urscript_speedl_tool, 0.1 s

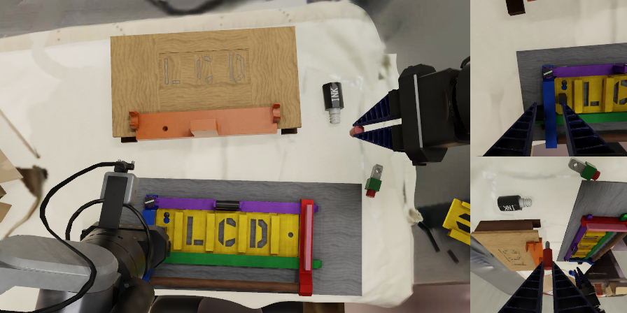R 194 585 95, -46 89 -3, 4 -1 -100, 14. L -134 694 -49, 5 97 25, 100 -3 -7, 38. Camera 749, 3 100 10, 100 -3 0

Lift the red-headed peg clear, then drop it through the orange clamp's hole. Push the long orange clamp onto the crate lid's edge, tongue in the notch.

speedl(in_tool([0.000, 0.000, 0.000, 0.00, 0.00, 0.00]), a=5) # right
rq_move(255) # right
speedl(in_tool([-0.012, -0.008, 0.005, 0.00, -0.01, -0.03]), a=5) # left
rq_move(161) # left
